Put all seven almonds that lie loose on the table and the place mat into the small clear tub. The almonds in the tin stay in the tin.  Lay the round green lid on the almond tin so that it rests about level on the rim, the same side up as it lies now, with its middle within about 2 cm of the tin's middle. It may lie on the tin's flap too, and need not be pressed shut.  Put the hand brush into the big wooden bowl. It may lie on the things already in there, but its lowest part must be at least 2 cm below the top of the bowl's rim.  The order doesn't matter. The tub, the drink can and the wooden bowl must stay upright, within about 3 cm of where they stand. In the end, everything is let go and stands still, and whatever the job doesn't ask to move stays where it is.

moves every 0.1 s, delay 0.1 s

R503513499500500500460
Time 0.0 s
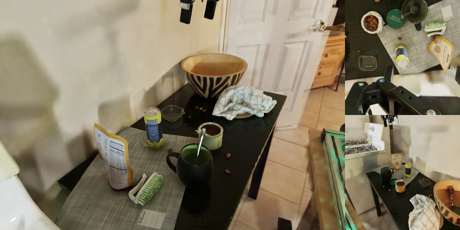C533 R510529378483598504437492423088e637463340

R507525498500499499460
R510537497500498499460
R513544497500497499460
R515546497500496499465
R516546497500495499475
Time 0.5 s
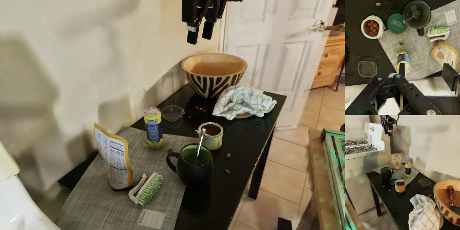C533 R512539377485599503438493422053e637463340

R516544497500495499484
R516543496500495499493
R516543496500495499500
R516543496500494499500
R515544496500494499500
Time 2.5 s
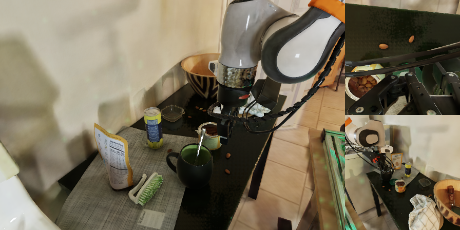C533 R532606371497600500452498412032e618462349

R506533500501495498500
R505531501501496498500
R503527502500496499500
R502526503500497499500
R502519504
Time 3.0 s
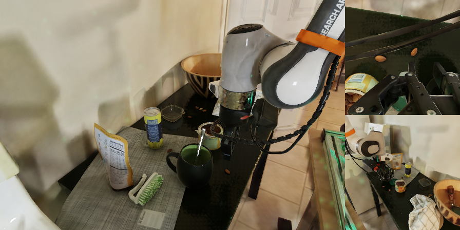C533 R534618370500600499457499410032e607464353

R501517504
R499514505
R498513505
R498512506
R497511506
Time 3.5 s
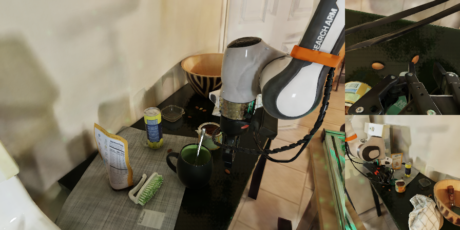C533 R536625369501600499459499409032e600467356

R497511505
R497511505
R497510505
R497507504
R497504504
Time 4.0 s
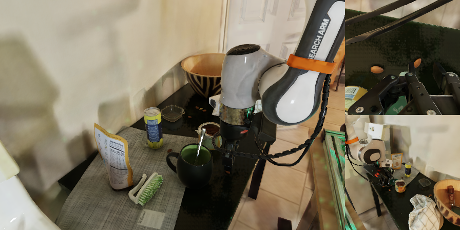C533 R536629370501600499459499409032e596468358

R497501504
R497499504
R497499504
R498499503
R499500502
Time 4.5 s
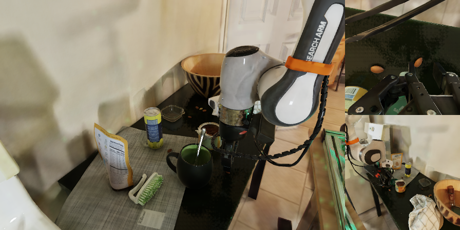C533 R535629370501600499459499409032e595469359

hold
hold
hold
R501502500
R502505501
R503507501
